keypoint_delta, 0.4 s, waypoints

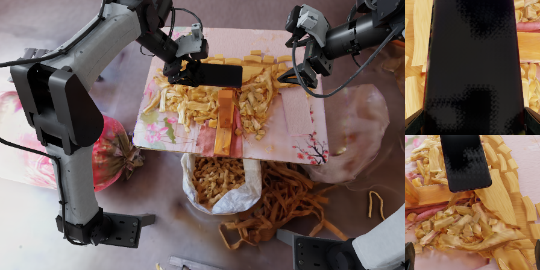R 180 409 323, -62 75 22, 29 -5 96, 98. L -46 504 368, 62 78 -8, -9 -4 -100, 76. Camera 611, -5 94 33, 100 5 0

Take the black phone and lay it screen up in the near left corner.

R509495495498502502512503507 L436492494505501539500496459
